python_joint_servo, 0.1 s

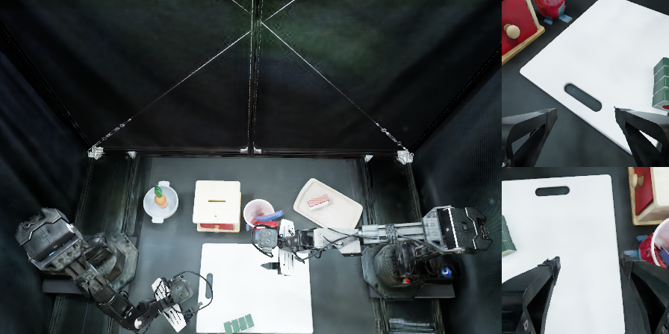R joints -3 -8 31 -1 27 3, 12 -42 170, 1 62 -79, 100 -4 -2, 63. L joints -46 -1 49 -120 -55 56, -94 170 82, 39 -58 -71, -82 -57 1, 63. Camera -218 20 1235, 43 -2 -90, 1 -100 2
right.servo_j([-0.044, -0.136, 0.544, -0.019, 0.473, 0.047])
right.gripper.move(0.063)
left.servo_j([-0.808, -0.021, 0.854, -2.098, -0.951, 0.974])
left.gripper.move(0.063)

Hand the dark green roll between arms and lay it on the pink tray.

right.servo_j([-0.087, -0.196, 0.625, 0.357, 0.437, -0.415])
left.servo_j([-0.834, 0.074, 0.767, -2.042, -0.914, 0.970])
